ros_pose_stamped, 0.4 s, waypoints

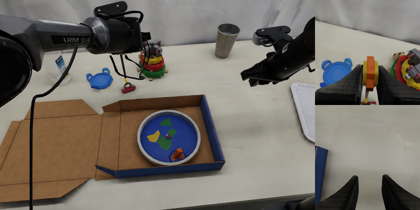R 319 -267 165, 41 5 -91, 13 -99 0, 28. L 480 114 199, 78 21 -59, 26 -97 1, 16. Camera -49 37 548, 63 -4 -78, -9 -100 -2
right_pose: {position: {x: 0.3188, y: -0.2669, z: 0.1653}, orientation: {x: -0.976, y: -0.062, z: -0.211, w: 0.012}}
right_gripper: {position: 0.0278}
left_pose: {position: {x: 0.4801, y: 0.1142, z: 0.1992}, orientation: {x: -0.884, y: -0.119, z: -0.448, w: 0.056}}
left_gripper: {position: 0.0157}

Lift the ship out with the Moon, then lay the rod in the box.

right_gripper: {position: 0.0285}
left_pose: {position: {x: 0.4822, y: 0.1170, z: 0.1918}, orientation: {x: -0.886, y: -0.118, z: -0.445, w: 0.062}}
left_gripper: {position: 0.0000}
